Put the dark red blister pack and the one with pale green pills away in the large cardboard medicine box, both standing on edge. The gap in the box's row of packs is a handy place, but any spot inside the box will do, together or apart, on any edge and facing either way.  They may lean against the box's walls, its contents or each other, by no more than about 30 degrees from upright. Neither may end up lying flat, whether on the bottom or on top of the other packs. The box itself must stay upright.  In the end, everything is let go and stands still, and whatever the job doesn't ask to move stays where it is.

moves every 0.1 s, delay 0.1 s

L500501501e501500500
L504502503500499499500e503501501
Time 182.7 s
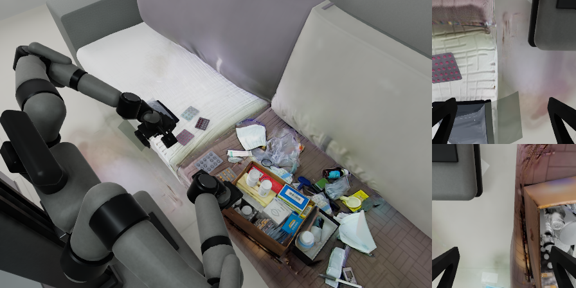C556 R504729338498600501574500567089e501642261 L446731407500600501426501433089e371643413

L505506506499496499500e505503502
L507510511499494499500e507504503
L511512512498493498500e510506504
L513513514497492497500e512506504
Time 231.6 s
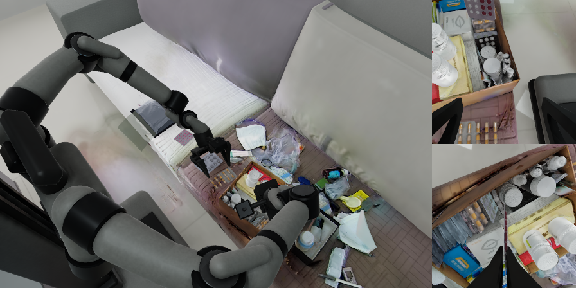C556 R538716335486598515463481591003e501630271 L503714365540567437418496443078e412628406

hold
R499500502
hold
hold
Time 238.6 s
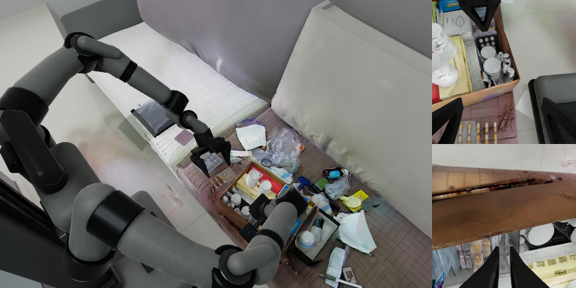C556 R536736335484598514430478568010e507644275 L503714365540567437418496443078e412628406

R510447494
R507458497
R504471499
R501485500
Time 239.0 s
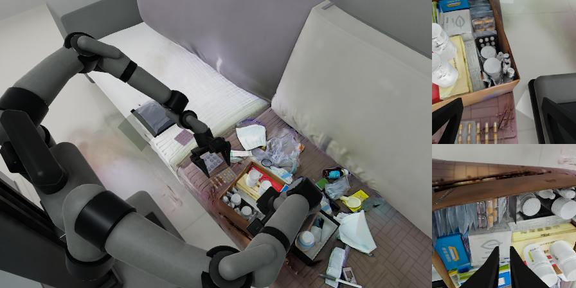C556 R540719332485598514429480568010e504635273 L503714365540567437418496443078e412628406

R499493500
R499496501
R499497501
R499497501
R499496501
R499496501
R499497501
R499497501
R499497501
R499497501
R499496502
R499497501
R499497501
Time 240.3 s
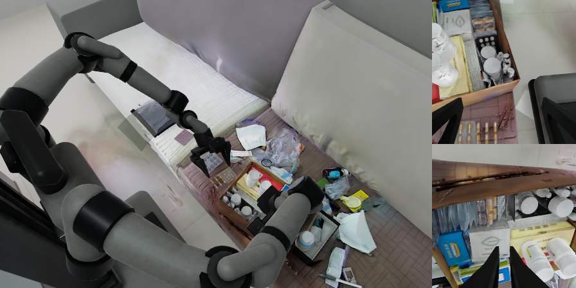C556 R540718332485598514430479568010e504634272 L503714365540567437418496443078e412628406

R500497501
R500497501
R500497501
R499497501
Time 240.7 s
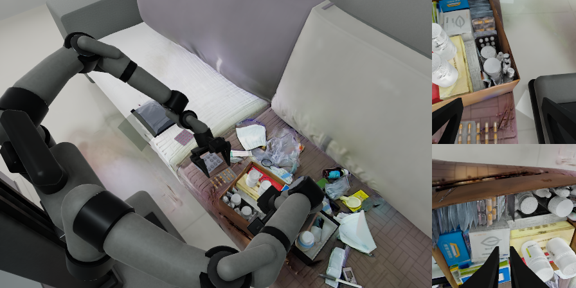C556 R540718332485598514430479568010e504634272 L503714365540567437418496443078e412628406

R499497501
R500497501
R500497501
R500497501
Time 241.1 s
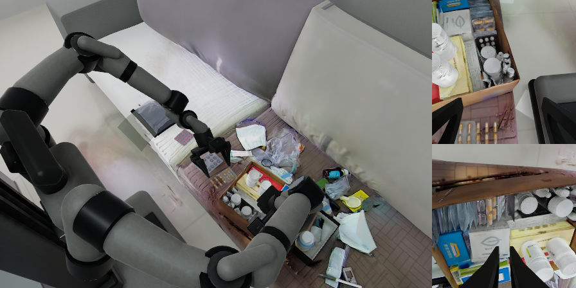C556 R540717332485598514430479568010e504634272 L503714365540567437418496443078e412628406

R499498501
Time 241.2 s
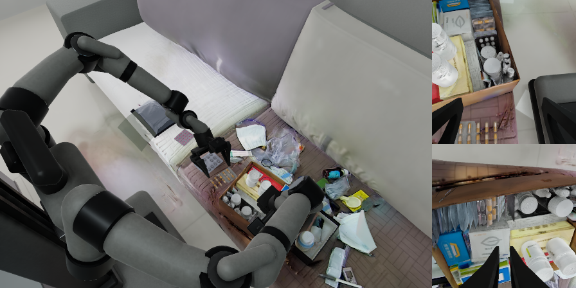C556 R540717332485598514430479568010e504634272 L503714365540567437418496443078e412628406

done
